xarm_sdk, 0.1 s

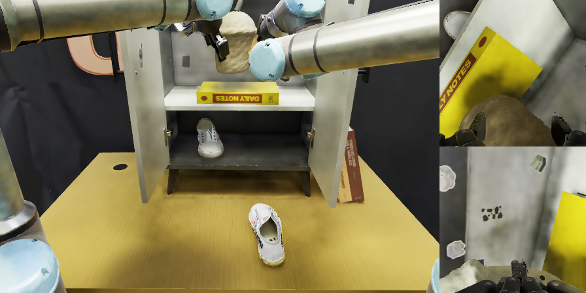R 621 -64 500, 89 25 -38, -36 -10 -93, 0. L 594 63 489, 70 -10 -70, 63 53 56, 70. Camera -361 7 591, 92 5 -40, 4 -100 -2
right.set_servo_cartesian([620.7, -64.0, 500.1, -112.1, -0.1, -74.3])
right.set_gripper_position(2)
left.set_servo_cartesian([594.0, 63.5, 488.9, 141.4, 26.0, 110.9])
left.set_gripper_position(680)

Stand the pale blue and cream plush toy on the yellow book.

right.set_servo_cartesian([632.5, -61.8, 490.0, -112.2, 0.0, -73.7])
right.set_gripper_position(0)
left.set_servo_cartesian([604.3, 59.4, 479.6, 141.5, 26.2, 110.6])
left.set_gripper_position(684)
